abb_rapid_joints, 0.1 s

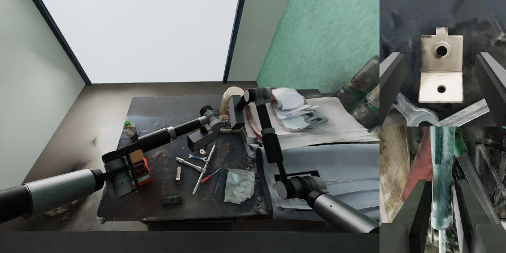R joints 136 -94 -95 -65 -1 91 94, 720 -226 67, 35 1 -94, -94 -5 -35, 12. L joints -128 -115 154 -53 -24 92 -98, 551 -61 28, 0 0 -100, 54 -84 0, 39. Torso joints 544. Base. Head 0 51. Camera 146 1 742, 62 0 -78, 0 -100 0
T_ROB_R: MoveAbsJ [136.2,-94.4,-95.4,-64.7,-0.8,90.9,94.0], vmax, fine, tool0;
T_ROB_R: g_MoveTo 12.0;
T_ROB_L: MoveAbsJ [-128.3,-115.4,154.3,-53.4,-24.3,91.8,-97.8], vmax, fine, tool0;
T_ROB_L: g_MoveTo 39.4;
Set_torso [543.9];
Set_base [0.0,0.0,0.0];
Set_head [0.0,51.5];

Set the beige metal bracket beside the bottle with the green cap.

T_ROB_R: MoveAbsJ [135.9,-94.4,-95.4,-63.2,-0.8,89.2,94.1], vmax, fine, tool0;
T_ROB_R: g_MoveTo 0.0;
T_ROB_L: MoveAbsJ [-128.1,-115.4,155.1,-51.7,-24.3,90.1,-97.7], vmax, fine, tool0;
T_ROB_L: g_MoveTo 38.5;
Set_base [0.0,0.1,0.0];
Set_head [0.0,51.4];
